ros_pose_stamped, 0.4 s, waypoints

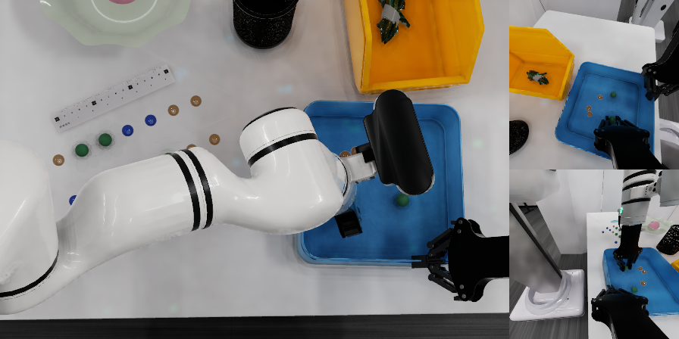R 218 -216 51, 2 67 -74, 100 -3 1, 3. L 293 -139 29, 7 -30 -95, -97 -23 0, 15. Camera 149 2 850, 22 -3 -98, -1 -100 3
right_pose: {position: {x: 0.2178, y: -0.2158, z: 0.0515}, orientation: {x: -0.668, y: -0.652, z: -0.260, w: 0.248}}
right_gripper: {position: 0.0028}
left_pose: {position: {x: 0.2929, y: -0.1387, z: 0.0286}, orientation: {x: 0.775, y: -0.612, z: 0.124, w: 0.097}}
left_gripper: {position: 0.0149}

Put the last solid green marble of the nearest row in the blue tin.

right_pose: {position: {x: 0.2174, y: -0.2160, z: 0.0510}, orientation: {x: -0.664, y: -0.656, z: -0.256, w: 0.251}}
right_gripper: {position: 0.0000}
left_pose: {position: {x: 0.2897, y: -0.1411, z: 0.0185}, orientation: {x: 0.775, y: -0.611, z: 0.124, w: 0.101}}
left_gripper: {position: 0.0000}
